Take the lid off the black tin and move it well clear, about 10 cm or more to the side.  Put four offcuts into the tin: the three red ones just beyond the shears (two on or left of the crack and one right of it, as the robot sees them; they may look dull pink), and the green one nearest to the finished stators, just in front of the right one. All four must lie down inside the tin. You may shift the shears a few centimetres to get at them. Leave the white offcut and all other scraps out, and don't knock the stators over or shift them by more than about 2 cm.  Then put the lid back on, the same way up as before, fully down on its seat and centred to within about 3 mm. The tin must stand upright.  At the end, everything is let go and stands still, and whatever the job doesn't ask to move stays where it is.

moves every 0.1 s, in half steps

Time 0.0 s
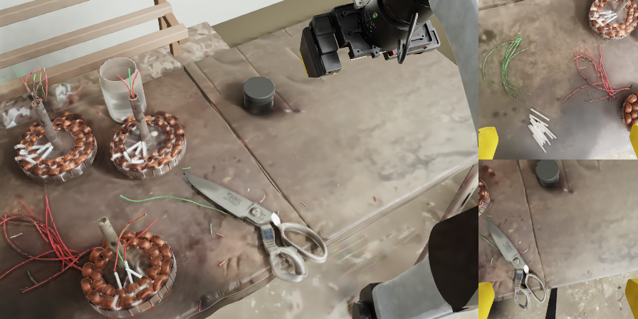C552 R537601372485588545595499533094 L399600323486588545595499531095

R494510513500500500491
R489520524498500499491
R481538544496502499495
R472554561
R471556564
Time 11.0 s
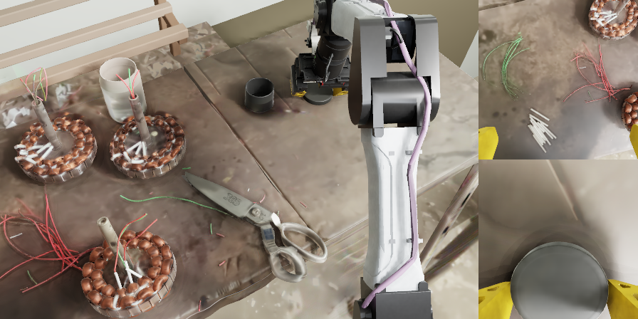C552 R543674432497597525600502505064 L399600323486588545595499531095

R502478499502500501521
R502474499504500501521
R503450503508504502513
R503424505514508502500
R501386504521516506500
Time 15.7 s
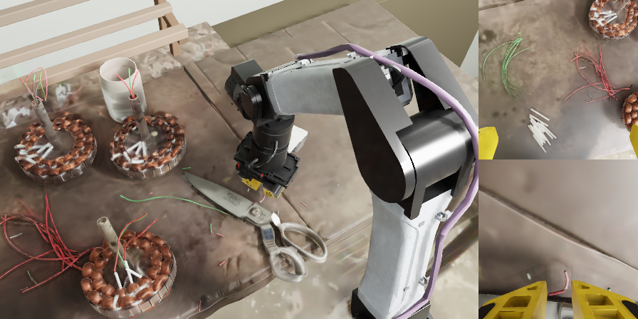C552 R512672369496600504586506450017 L399600323486588545595499531095

R501490498
R501492502
R501490504
R498490506
R496492507
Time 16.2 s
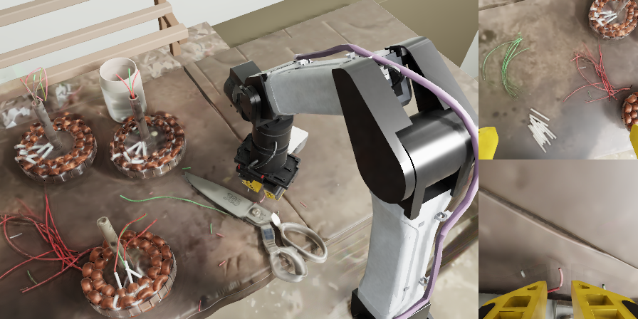C552 R513672368498600503586504450017 L399600323486588545595499531095

R496492507
R496494505
R499496502
R499498502
hold
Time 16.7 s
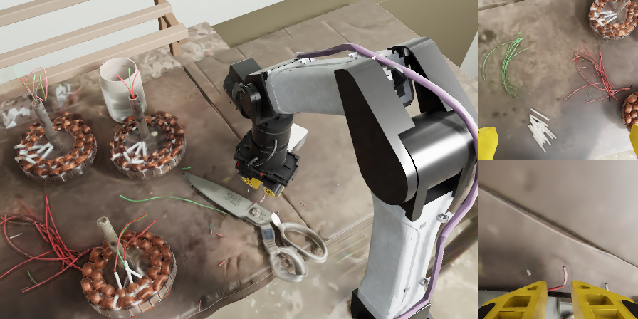C552 R512670369497600505586505450017 L399600323486588545595499531095

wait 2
R497512495496498501500
R495520490491496502500
R494526486489496501500
R494526486487496502500
R496530484487496501500
R498532485485496500500
R498530485488496499500
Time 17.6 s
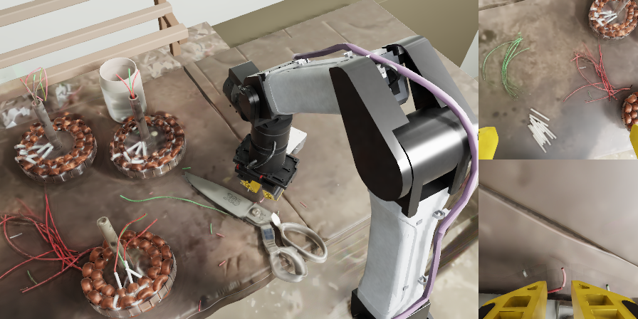C552 R512672368497600502586503450017 L399600323486588545595499531095

R500532485488496499500
R500532485488496499500
R500530485488496499500
R499526487490496499500
R499522489492496500500
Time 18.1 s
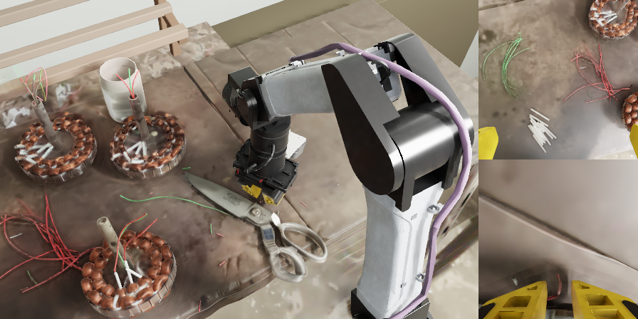C552 R512675367498600499586501450017 L399600323486588545595499531095

R499518489492498500500
R498518491492498500500
R499518489492498500500
R498516491494498500500
R498510493
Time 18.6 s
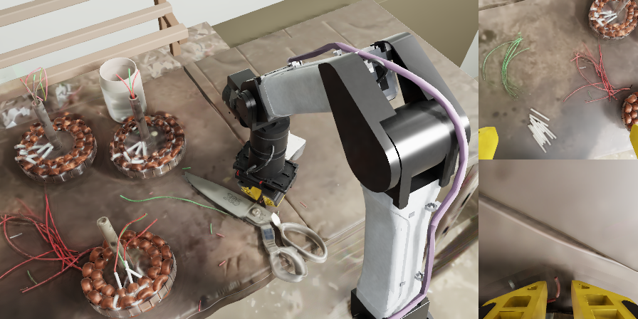C552 R512676367499600497587500450017 L399600323486588545595499531095

R498510493
R500510494496498501482
R500510494496498501482
R500504492
R502504492
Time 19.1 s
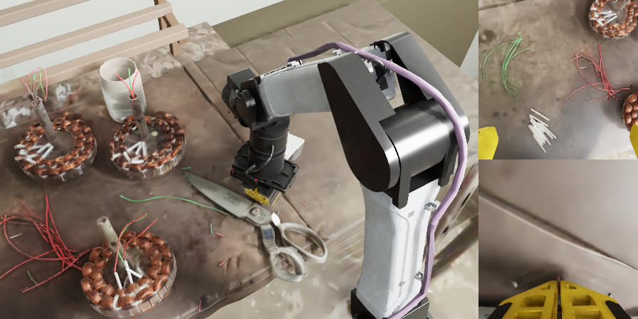C552 R512676367498600497587500451002 L399600323486588545595499531095

R502504492
R504504493
R500484500503496503498
R496464505510492507498
R493430519523488513498
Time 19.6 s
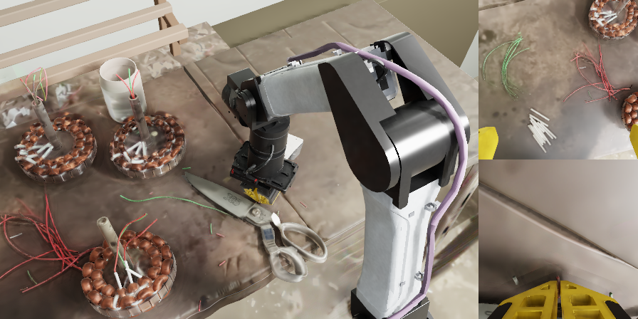C552 R511675367497600498588502453002 L399600323486588545595499531095

R489400532535482516498
R492402556535480514498
R495422574529480508498
R499444589524480503498
R504458593521480498498
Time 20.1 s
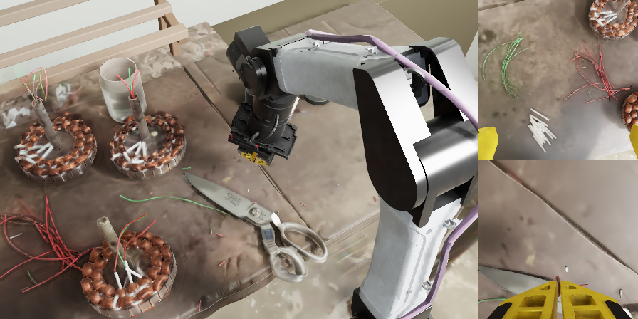C552 R509660379487598515592517466002 L399600323486588545595499531095

R507470590518480495498
R509472590516480494498
R512476568514486494498
R511474570514486494498
R510472574515486492498
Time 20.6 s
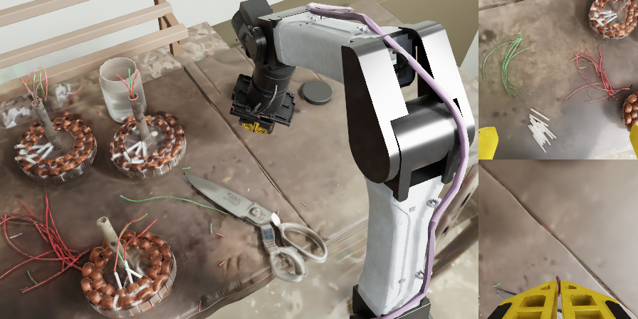C552 R509657393487597521596518477002 L399600323486588545595499531095

R511468593517484492498
R512474572516488494498
R515474571514488494498
R512474572515488492498
R511468593517486492498
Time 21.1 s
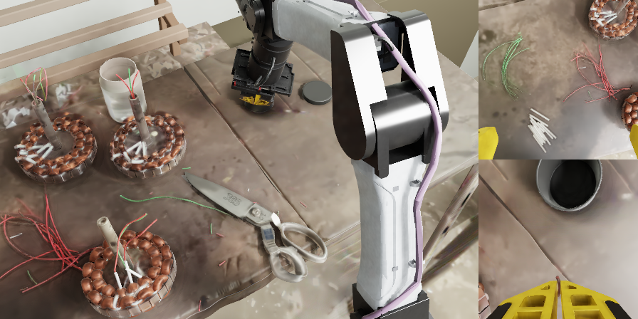C552 R508653408487596526598517487002 L399600323486588545595499531095

R512474572517488492498
R515474569515488492498
R514474573515488490498
R511470593517486490498
R513476570515490492498
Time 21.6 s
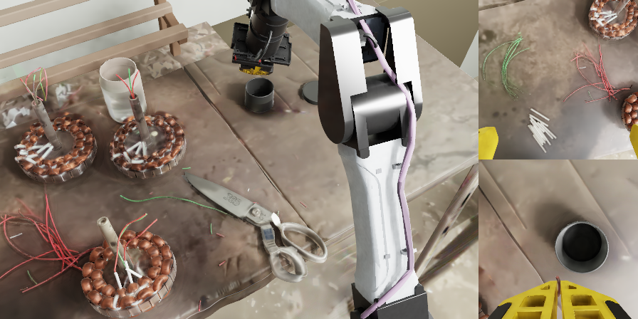C552 R508650424486593534599515497002 L399600323486588545595499531095

R517506551505486489498
R519532537498482485498
R514532531498484487498
R515538515495488488498
R515530498495490490498
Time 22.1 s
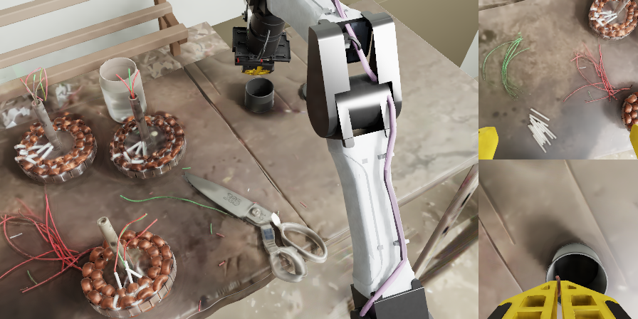C552 R509657429489595529599510507002 L399600323486588545595499531095

R513522499496492491498
R512520501498494493498
R513524499496496493498
R513522499498498493498
R511520499498498493498
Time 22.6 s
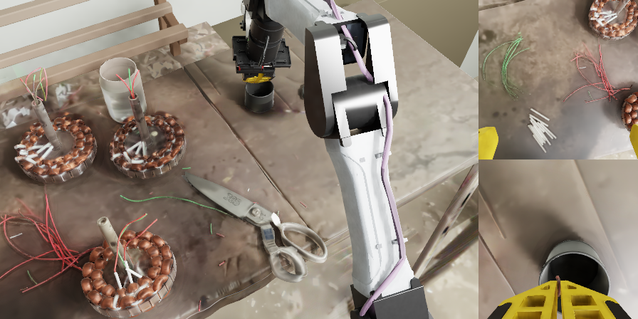C552 R509660428490596526599507511002 L399600323486588545595499531095

R511520499498498493498
R511524499497498495498
R511526497495498494498
R509522496497498495498
R509516498
